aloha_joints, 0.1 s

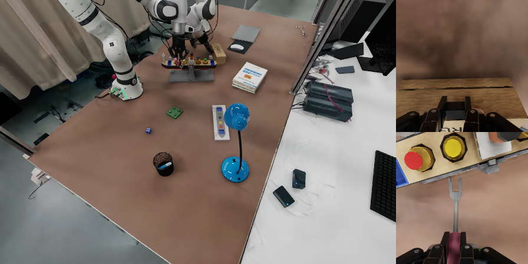R joints 46 -24 1 -155 -16 121 -48, 263 -318 192, 6 -28 -96, 96 27 -2, 18. L joints -39 26 -30 -121 50 119 39, 296 98 70, 38 36 -85, -64 77 4, 27. Camera 856 -1152 849, -28 52 -81, 88 47 -1
[-0.673, 0.456, -0.524, -2.112, 0.869, 2.080, 0.680, 0.31, 0.803, -0.415, 0.016, -2.703, -0.279, 2.109, -0.842, 0.20]

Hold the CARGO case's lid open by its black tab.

[-0.680, 0.481, -0.522, -2.061, 0.879, 2.046, 0.670, 0.00, 0.803, -0.413, 0.016, -2.702, -0.279, 2.109, -0.842, 0.00]
